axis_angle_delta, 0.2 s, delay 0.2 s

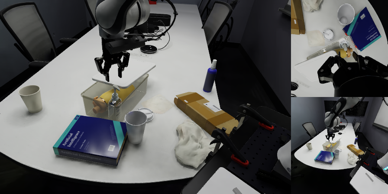R 658 135 213, 0 0 -100, 13 99 0, 55. Camera 79 543 610, 57 -59 -57, -70 -72 5

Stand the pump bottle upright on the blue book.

position: -0.5 -0.2 0.0; rotation: -0.84 -0.03 -0.54 0.2
